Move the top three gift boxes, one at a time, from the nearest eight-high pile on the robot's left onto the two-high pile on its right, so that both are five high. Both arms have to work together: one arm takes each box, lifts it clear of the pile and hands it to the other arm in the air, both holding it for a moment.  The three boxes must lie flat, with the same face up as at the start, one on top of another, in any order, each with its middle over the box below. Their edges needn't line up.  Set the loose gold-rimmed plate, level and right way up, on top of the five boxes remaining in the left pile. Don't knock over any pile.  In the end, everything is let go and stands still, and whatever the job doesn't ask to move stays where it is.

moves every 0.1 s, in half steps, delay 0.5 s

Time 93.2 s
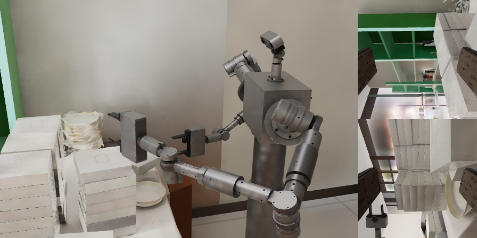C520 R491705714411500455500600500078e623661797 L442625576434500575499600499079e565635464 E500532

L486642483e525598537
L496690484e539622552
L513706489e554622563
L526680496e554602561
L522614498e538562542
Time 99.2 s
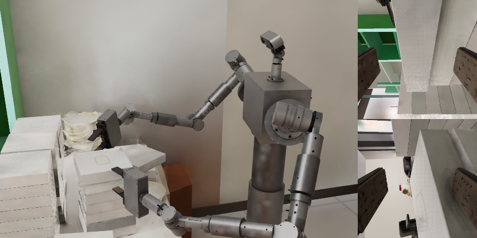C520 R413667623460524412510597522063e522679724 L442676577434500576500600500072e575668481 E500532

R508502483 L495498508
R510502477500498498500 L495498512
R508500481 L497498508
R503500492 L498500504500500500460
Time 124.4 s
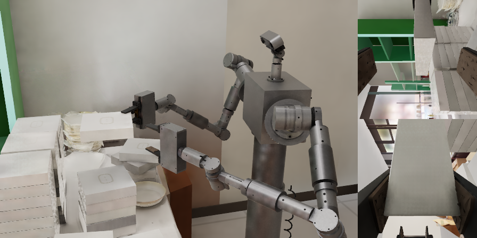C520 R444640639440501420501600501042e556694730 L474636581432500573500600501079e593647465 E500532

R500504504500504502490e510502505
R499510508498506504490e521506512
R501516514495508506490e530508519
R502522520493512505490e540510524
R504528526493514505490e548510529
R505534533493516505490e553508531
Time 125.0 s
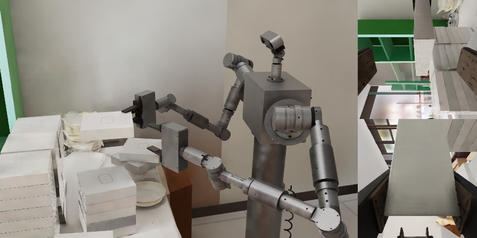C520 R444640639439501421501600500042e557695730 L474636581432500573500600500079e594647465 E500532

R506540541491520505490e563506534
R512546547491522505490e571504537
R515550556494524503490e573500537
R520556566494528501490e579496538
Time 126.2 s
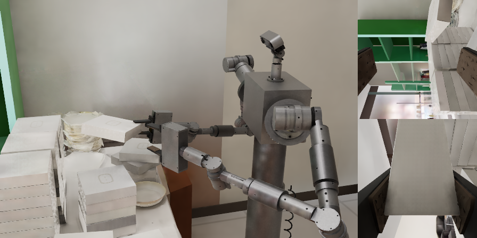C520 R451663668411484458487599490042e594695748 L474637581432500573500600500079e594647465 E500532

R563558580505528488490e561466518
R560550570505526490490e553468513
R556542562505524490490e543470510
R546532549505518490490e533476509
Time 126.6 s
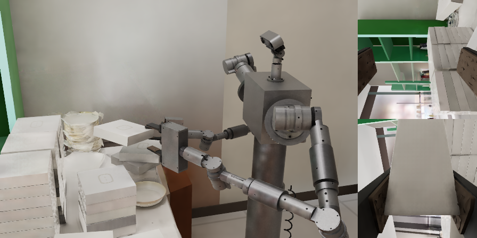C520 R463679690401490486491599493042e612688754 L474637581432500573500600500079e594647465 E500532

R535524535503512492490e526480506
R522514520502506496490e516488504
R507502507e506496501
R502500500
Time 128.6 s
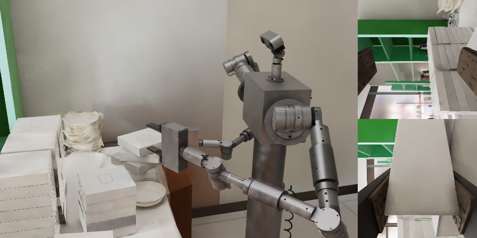C520 R481698711401501512501600500042e625680760 L474637581432500573500600500079e594647465 E500532

hold
hold
hold
R512500499
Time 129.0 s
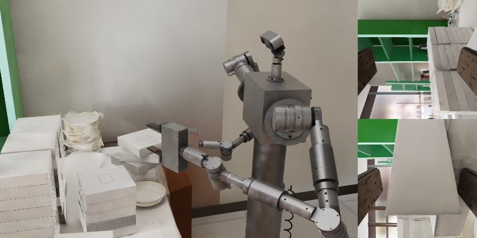C520 R481699710401500512500600500076e624680760 L474637581432500573500600500079e594647465 E500532

R522500498
R516502500
R518500498
R524500496
R516500500
R518500500
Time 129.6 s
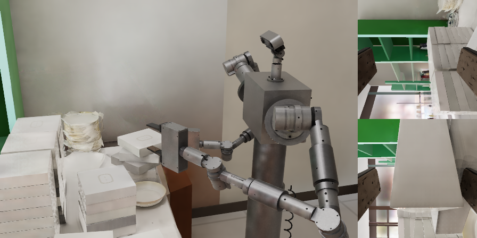C520 R482698710401500511500600499079e624680760 L474637581432500573500600500079e594647465 E500532

R524500498
R516502498
R518500498
R524500498
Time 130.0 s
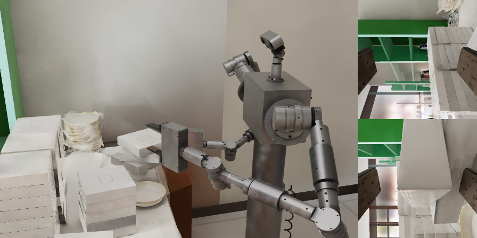C520 R486698709401500511500600499079e627678761 L474637581432500573500600500079e594647465 E500532

R516500500
R516482498
R526462496
R538444498
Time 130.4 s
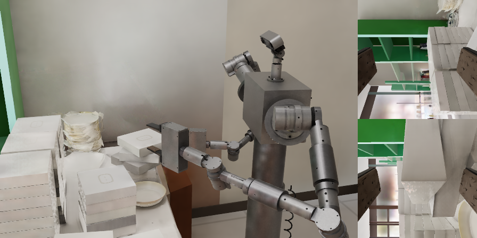C520 R490698709401500511500600499079e628677762 L474637581432500573500600500079e594647465 E500532

R545432496
R541440496
R530456499
R516478500
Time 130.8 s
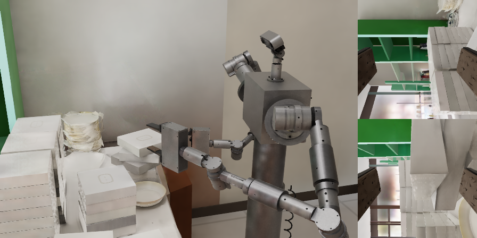C520 R494695708401500511500600499079e632674763 L474637581432500573500600500079e594647465 E500532

R506494501
hold
hold
L495504506502498498500e496506504
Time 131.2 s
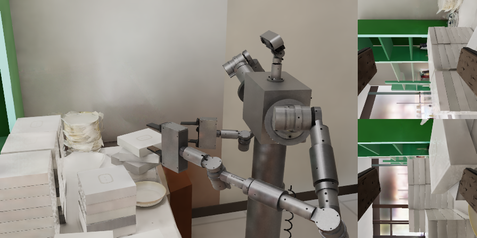C520 R502682707401499511499600499079e639667764 L474637581432500573500600500079e594647465 E500532

L484518517507498491500e479518510
L473540536512496479500e454528516
L462560559515496469500e429542527
L459580589518498462500e406550541
L468600620517500453500e386552557
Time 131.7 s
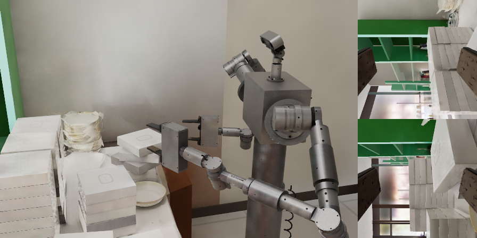C520 R504680707401499511499600499079e640665765 L474637581431500573501600500079e592648466 E500532

L484618647509504451500e370546572
L506630669501506448500e357532587
L533638680489508449500e349518604
L559646675476510453500e348500618
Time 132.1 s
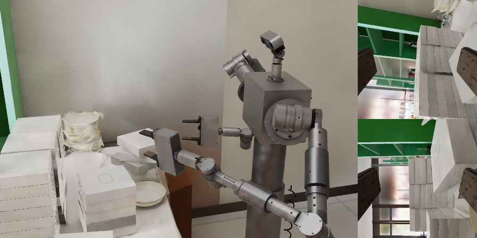C520 R504680707401499511499600499079e640665765 L467648590430506571519598510079e582654470 E500532

L577648656466508458500e355482629
L582644623457508468500e366466636
L576632582452506479500e384450635
L556610542448502493500e405442631
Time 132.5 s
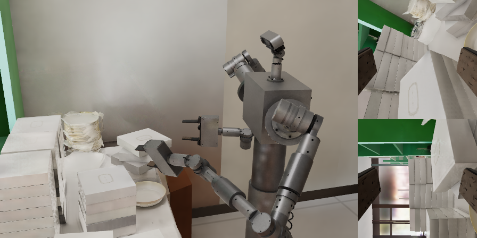C520 R504680707401499511499600499079e640665765 L467681625440535572559580511079e552661489 E500532

L537594508448500501500e424440625
L519568490455498508500e445444607
L504544480461496512500e461448591
L492524477471496511500e476460566
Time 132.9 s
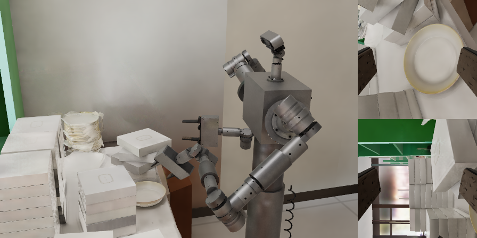C520 R504680707401499511499600499079e640665765 L481709649454565561577563490079e527658512 E500532

L493508489485498507500e486474537
L496504496494500503500e495490514
hold
hold
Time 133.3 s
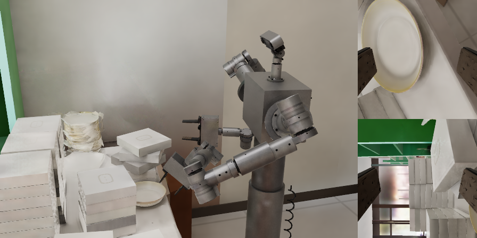C520 R504680707401499511499600499079e640665765 L488728649453582533577556470079e512647535 E500532

hold
hold
L494508503500500500460
L487518505500500500460
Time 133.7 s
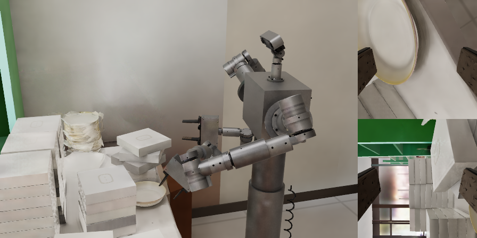C520 R504680707401499511499600499079e640665765 L487731647449583523575556466079e509642544 E500532

L485520507500500500468
L487522507500500500484
L487522507500500500493
L487520507
L487520507
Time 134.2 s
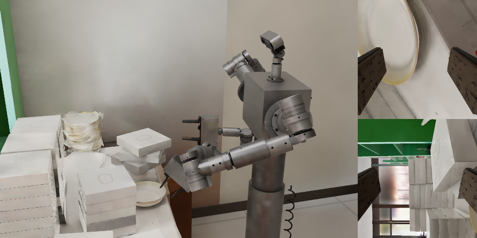C520 R504680707401499511499600499079e640665765 L486732647448583523575556466051e510642544 E500532

L487522507
L487522507
L487520507
L492510503500500500472
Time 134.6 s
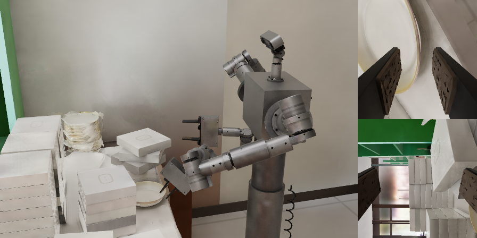C520 R504680707401499511499600499079e640665765 L483736649448583523575556466029e510644546 E500532

L498504500500500500472
L500502500500500500491
L500500500
hold
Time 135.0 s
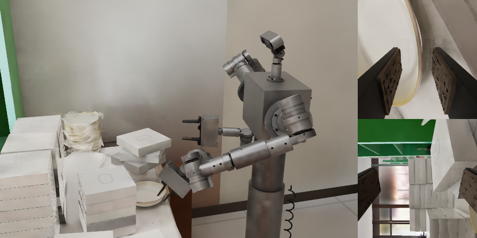C520 R504680707401499511499600499079e640665765 L480741650448583523575556466028e511645548 E500532

hold
L513488491
L526476480
L535470473
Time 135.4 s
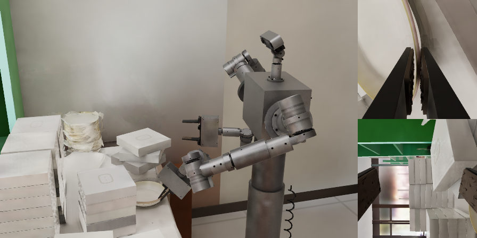C520 R504680707401499511499600499079e640665765 L479742650448582523575557466005e511646548 E500532

L539468472
L539462466
L544454464
L537434469
L531420475
L513406487
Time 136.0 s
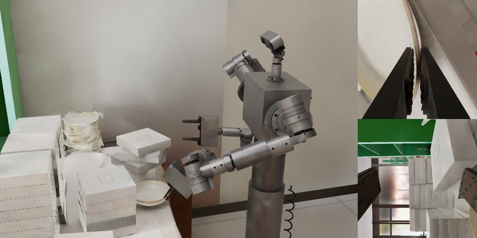C520 R504680707401499511499600499079e640665765 L486738646449583523575556465005e511645544 E500532

L502398496
L490392501
L484398502
L473398505
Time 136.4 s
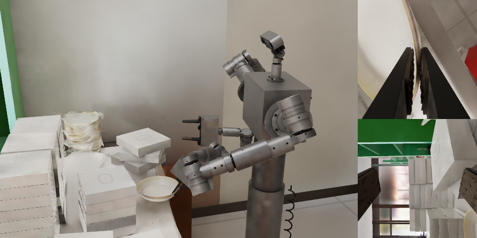C520 R504680707401499511499600499079e640665765 L496727640449583523576555465005e509641538 E500532

L465398507
L461398506
L457396508
L473438505
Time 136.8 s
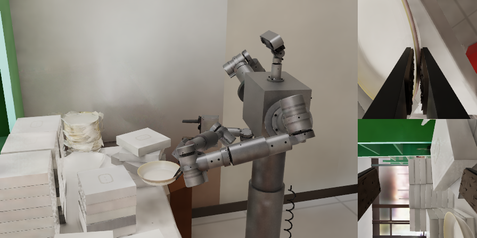C520 R504680707401499511499600499079e640665765 L496706638450583523576555465005e506632536 E500532

L492480503
hold
hold
hold
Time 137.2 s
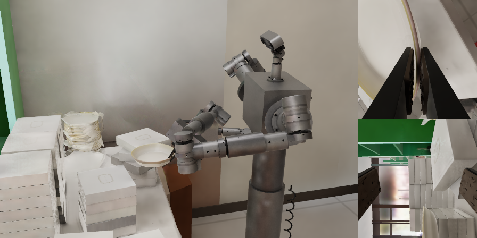C520 R504680707401499511499600499079e640665765 L488682640450583523576555465005e504621535 E500532

hold
L447498467502488500497e505510468
L333498377502460500497e523530406
L264506284500440500497e541540367
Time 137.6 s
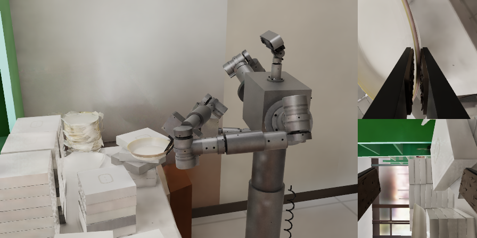C520 R504680707401499511499600499079e640665765 L486680640449583523576556466005e504619531 E500532

L356508348500460498497e530524412
L429514399498476498497e521514452
L461504448500492500497e513506473
L486502479
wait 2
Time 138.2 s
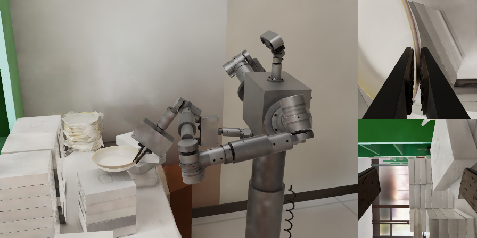C520 R504680707401499511499600499079e640665765 L454679612444583508582556488005e508622518 E500532

hold
hold
L500506500
L500512500
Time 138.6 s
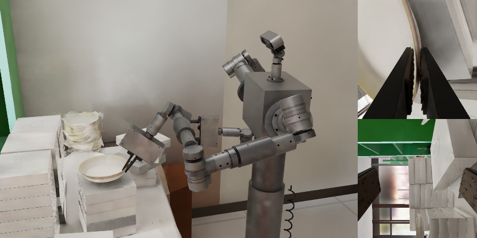C520 R504680707401499511499600499079e640665765 L447681602445583504583556493005e511624511 E500532

L500518498
L500522500
L500522500
L500522500
L502518500
L502516500
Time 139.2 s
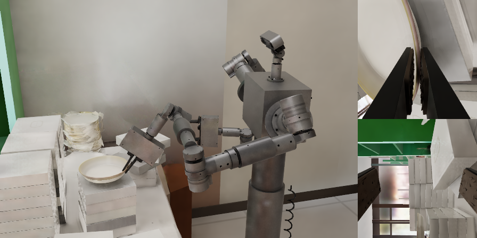C520 R504680707401499511499600499079e640665765 L447683602444583504583556493005e511625511 E500532

L500508498500498500523
L500504498498500500523
L500502500498500500509
hold
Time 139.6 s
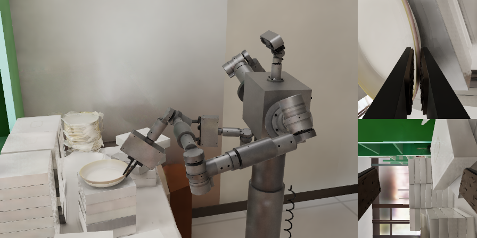C520 R504680707401499511499600499079e640665765 L448686602444583504583556493005e512627511 E500532

hold
hold
L516478498
L528456497
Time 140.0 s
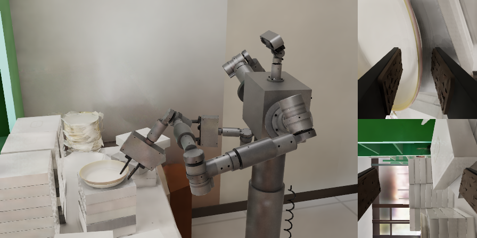C520 R504680707401499511499600499079e640665765 L447687603444583504582556494027e512627511 E500532

L542436500
L553422497
L545430496
L534444497
L518470500
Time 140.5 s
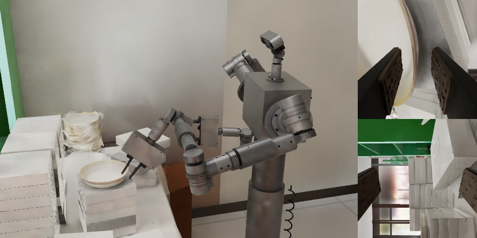C520 R504680707401499511499600499079e640665765 L451683603444583504583556493027e511625511 E500532

L502490500
hold
hold
hold
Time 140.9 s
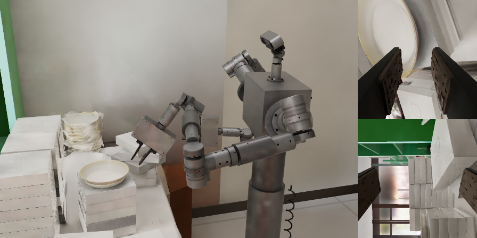C520 R504680707401499511499600499079e640665765 L459670602444583504583556493027e511621510 E500532

hold
hold
hold
hold
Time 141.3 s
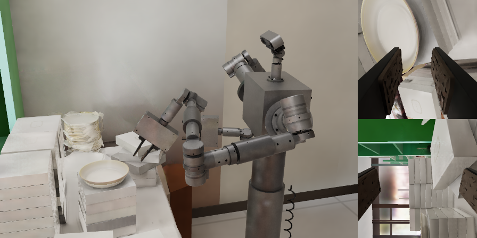C520 R504680707401499511499600499079e640665765 L461667602444583504582556493027e511619510 E500532

hold
hold
hold
hold
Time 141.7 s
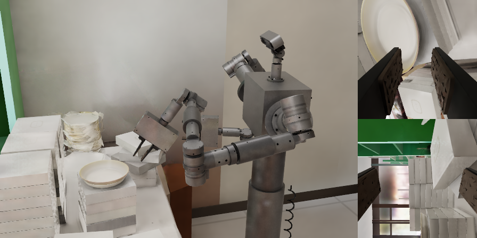C520 R504680707401499511499600499079e640665765 L461667602444583504582556493027e511619510 E500532

hold
hold
hold
hold
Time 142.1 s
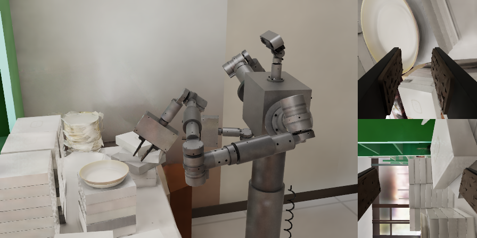C520 R504680707401499511499600499079e640665765 L461667602444583504582556493027e511619510 E500532

done
